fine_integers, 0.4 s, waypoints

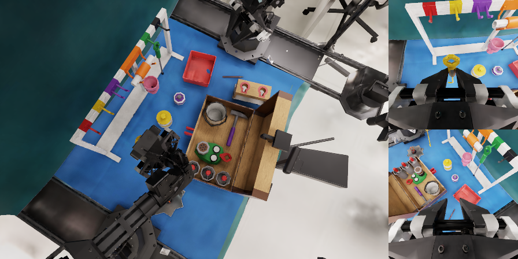R 3 -254 281, 35 61 -71, 87 -49 1, 29. L 79 159 202, 79 -7 -61, -9 -100 0, 16. Camera -118 201 891, 12 -22 -97, -87 -49 0
253,-25431,28076,-22372,-13156,-9355,2906,7925,15920,20188,27785,-1193,13706,1587

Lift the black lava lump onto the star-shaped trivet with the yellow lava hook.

243,-25410,28104,-22377,-13142,-9352,2976,16898,12949,20291,28430,149,13380,148
